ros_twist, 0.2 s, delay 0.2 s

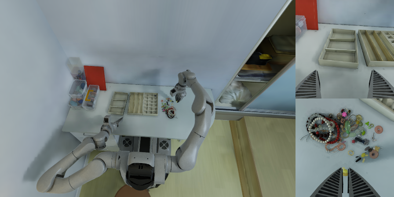R 588 -267 57, 0 -3 -100, 85 52 -1, 12. L 374 258 68, 78 -4 -63, 0 -100 7, 119. Camera -165 -32 1220, 55 2 -84, 6 -100 1

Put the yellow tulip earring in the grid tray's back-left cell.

right_twist: {linear: {x: 0.003, y: 0.000, z: 0.000}, angular: {x: 0.00, y: 0.00, z: 0.00}}
right_gripper: {position: 0.009}
left_twist: {linear: {x: 0.000, y: 0.000, z: 0.000}, angular: {x: 0.00, y: 0.00, z: 0.00}}
left_gripper: {position: 0.119}
